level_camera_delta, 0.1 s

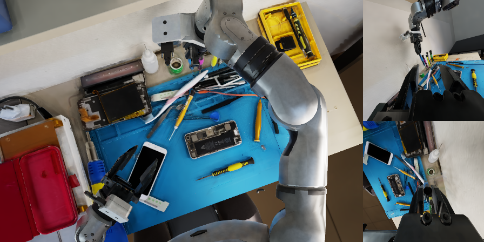R 14 699 259, -26 96 -3, -7 1 100, 15. L -70 703 54, 60 -15 78, 77 35 -53, 40. Camera 867, 0 99 17, 100 0 0

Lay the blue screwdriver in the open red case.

R503488489500500499488 L503499503500500500499
